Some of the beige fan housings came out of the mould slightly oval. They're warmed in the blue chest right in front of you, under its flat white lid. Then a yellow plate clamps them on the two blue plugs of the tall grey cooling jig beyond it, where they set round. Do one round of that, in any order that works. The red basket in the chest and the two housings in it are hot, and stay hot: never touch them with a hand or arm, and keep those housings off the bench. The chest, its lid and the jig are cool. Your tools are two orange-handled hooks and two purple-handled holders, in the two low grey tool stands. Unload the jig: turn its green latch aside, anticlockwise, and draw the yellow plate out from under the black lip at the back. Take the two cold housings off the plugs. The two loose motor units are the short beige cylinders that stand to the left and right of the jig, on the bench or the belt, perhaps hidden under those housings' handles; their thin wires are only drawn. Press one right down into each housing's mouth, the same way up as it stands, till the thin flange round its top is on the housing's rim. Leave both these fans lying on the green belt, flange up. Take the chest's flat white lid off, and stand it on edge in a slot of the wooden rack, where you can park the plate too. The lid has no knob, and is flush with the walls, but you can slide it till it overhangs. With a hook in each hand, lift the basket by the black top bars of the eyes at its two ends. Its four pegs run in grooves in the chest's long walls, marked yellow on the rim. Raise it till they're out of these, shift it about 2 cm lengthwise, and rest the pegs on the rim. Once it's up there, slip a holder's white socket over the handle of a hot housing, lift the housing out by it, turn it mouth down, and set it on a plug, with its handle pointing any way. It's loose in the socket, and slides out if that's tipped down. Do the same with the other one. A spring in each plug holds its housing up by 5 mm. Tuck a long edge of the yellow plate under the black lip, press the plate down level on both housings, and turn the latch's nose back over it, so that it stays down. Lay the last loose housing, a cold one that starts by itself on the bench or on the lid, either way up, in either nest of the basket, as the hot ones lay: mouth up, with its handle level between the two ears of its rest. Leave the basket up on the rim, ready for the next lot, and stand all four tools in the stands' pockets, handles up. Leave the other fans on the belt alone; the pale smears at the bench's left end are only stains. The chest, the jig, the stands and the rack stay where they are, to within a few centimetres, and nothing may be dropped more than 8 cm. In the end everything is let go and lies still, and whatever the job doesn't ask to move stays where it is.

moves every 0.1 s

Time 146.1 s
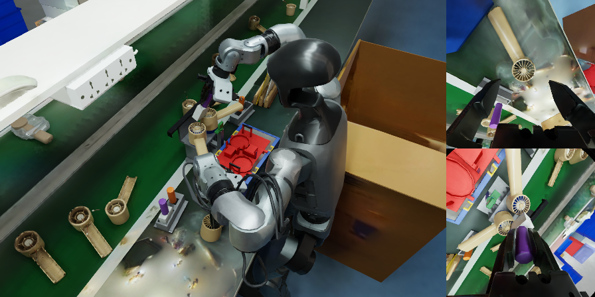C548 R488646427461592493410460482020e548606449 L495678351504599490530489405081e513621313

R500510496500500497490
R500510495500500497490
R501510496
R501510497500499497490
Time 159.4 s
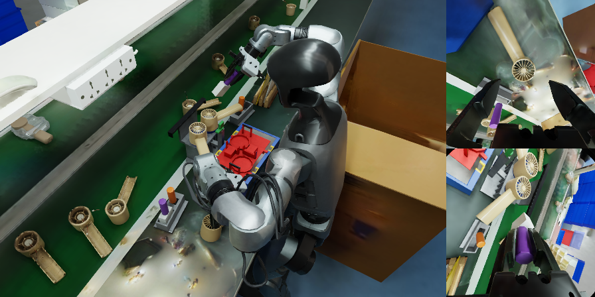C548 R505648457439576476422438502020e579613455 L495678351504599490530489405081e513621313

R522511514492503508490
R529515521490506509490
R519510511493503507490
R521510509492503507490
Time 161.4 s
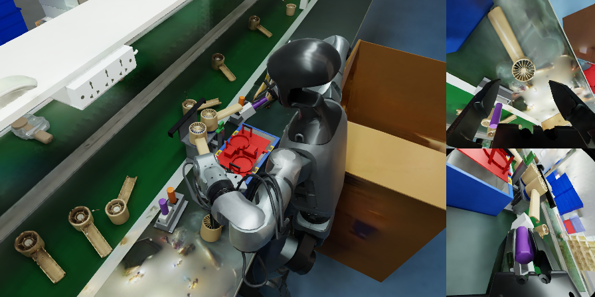C548 R528672455418541460442435550020e584618456 L495678351504599490530489405081e513621313

R501496499498502499490
R503493500498502499490
R502491500498502499490
R501489499497503500490
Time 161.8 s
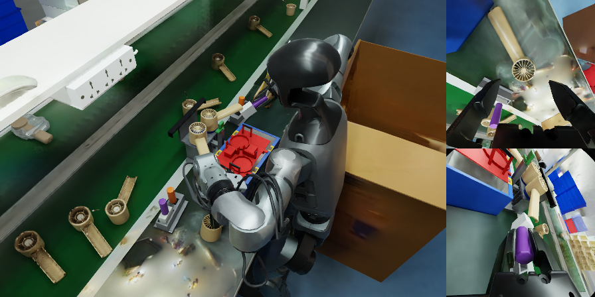C548 R529671455420545460440436549020e585617455 L495678351504599490530489405081e513621313

R500488499497503501490
R499489499497502503490
R499492499497502503490
R499494499497502502490
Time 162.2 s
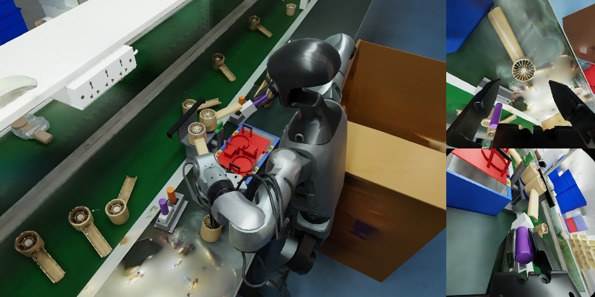C548 R529669455420545461440437549020e587616454 L495678351504599490530489405081e513621313

R499494498497502502490
R499494499497502503490
R500495499497502503490
R500496499498501502490
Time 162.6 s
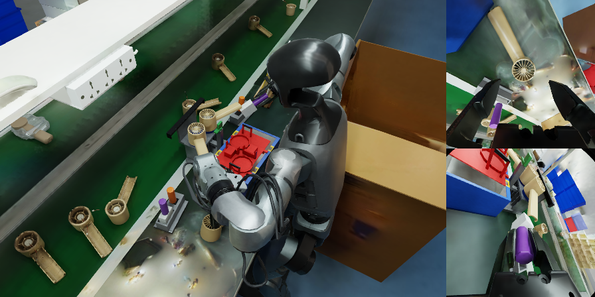C548 R529669455419544461441437551020e587616454 L495678351504599490530489405081e513621313

R500496499
R499496499
R499497499
R499497499
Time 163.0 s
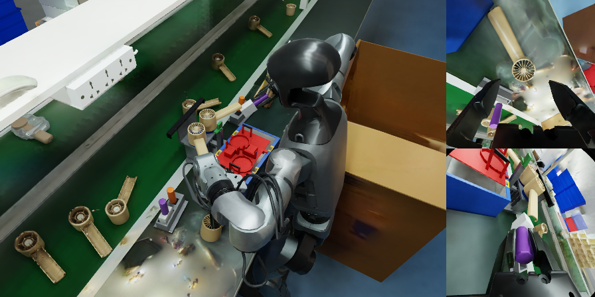C548 R529669455419544461442437551020e587616454 L495678351504599490530489405081e513621313

R499497499
R499497499
R499497500
R499498500
R499498500
R499498500
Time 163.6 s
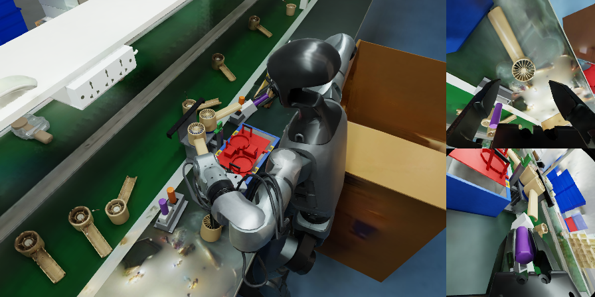C548 R530669455419544461441437551020e587616454 L495678351504599490530489405081e513621313

R499498500
R499498500
R499498500
R499498500
hold
R501506501
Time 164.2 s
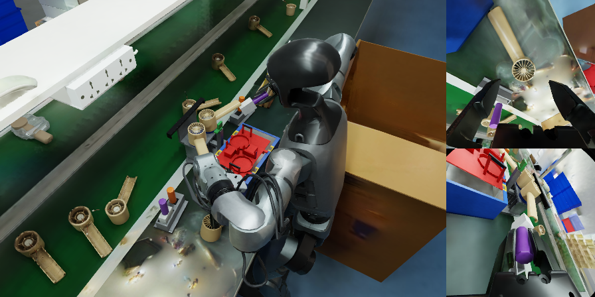C548 R529667454417540461444436552020e587616454 L495678351504599490530489405081e513621313

R501506501
R501508500
R501510500
R501513500
R502514499500499498490
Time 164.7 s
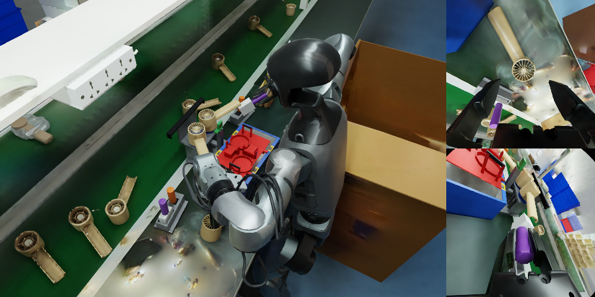C548 R528667455416539461445435553020e586616454 L495678351504599490530489405081e513621313

R503516499500499497490
R505517499500499496490
R506517499500499496490
R505517498500498496490
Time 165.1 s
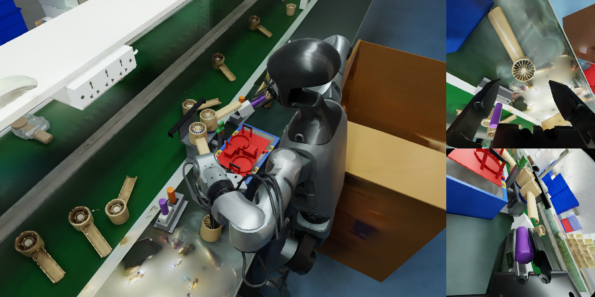C548 R527670454416537461446435553020e584618456 L495678351504599490530489405081e513621313

R505517498500498496490
R506517498501498495490
R507516499502498495490
R508515500502499494490
